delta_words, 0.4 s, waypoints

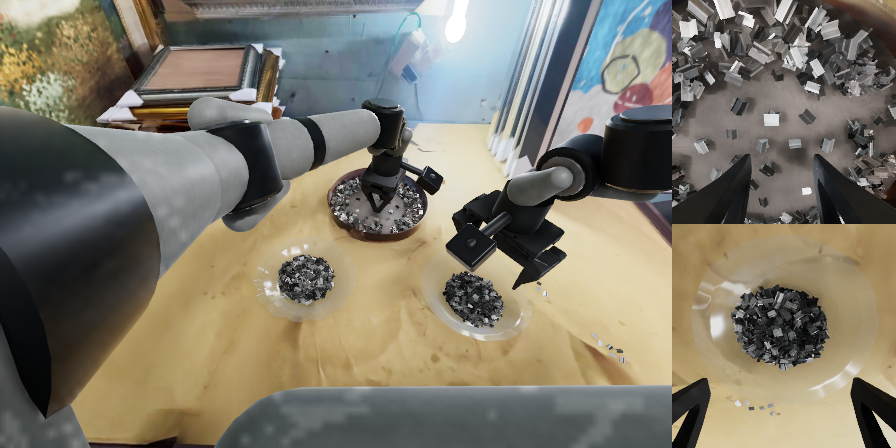R 234 393 303, 0 100 -1, -57 1 82, 89. L 99 479 528, -1 100 0, -42 0 -91, 39. Base. Camera 511, 0 72 69, 100 -1 0

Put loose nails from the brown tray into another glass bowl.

R open 1 L right 5 down 7 near 3 tipaway 0 close 1 B500500500
